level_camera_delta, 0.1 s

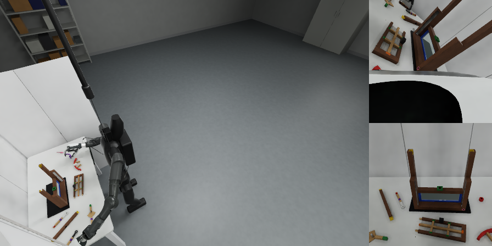R -1161 1528 1024, -3 26 -97, -67 -72 -17, 43, tips -61 121 175, -55 186 167, -41 122 106, -58 127 97, -85 124 93. L -833 1669 345, -22 84 49, -72 21 -66, 89, tips -4 96 189, -5 208 179, 5 124 115, 24 130 113, 45 130 116. Camera 1692, 0 72 70, 100 0 0

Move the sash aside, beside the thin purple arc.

R500500500500500500507t500501500i500500500 L505504500498499501506t500500500i500499500
